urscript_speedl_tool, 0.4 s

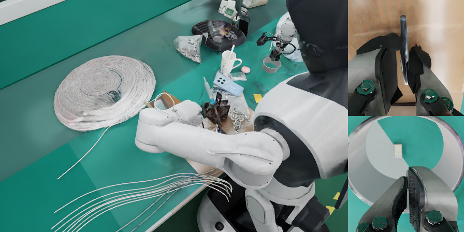R 579 1043 1098, -6 100 5, 60 0 80, 1. L 64 1090 575, 0 100 0, -52 0 85, 4. Camera 1106, 0 83 56, 100 0 0

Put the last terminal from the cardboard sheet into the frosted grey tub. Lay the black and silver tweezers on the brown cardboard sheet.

speedl(in_tool([-0.004, 0.001, 0.072, 0.01, -0.03, 0.02]), a=5) # right
rq_move(255) # right
speedl(in_tool([0.000, 0.000, 0.000, 0.00, 0.00, 0.00]), a=5) # left
rq_move(255) # left
